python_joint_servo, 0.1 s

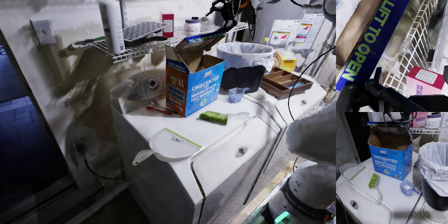R joints -56 9 27 -91 49 112 -2, 666 -200 414, 61 52 -60, 36 50 79, 88. Camera 11 535 570, 65 -48 -58, -59 -81 1
arm.servo_j([-0.984, 0.153, 0.475, -1.583, 0.860, 1.952, -0.042])
arm.gripper.move(0.088)

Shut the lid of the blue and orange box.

arm.servo_j([-0.980, 0.030, 0.473, -1.792, 0.791, 2.041, -0.118])
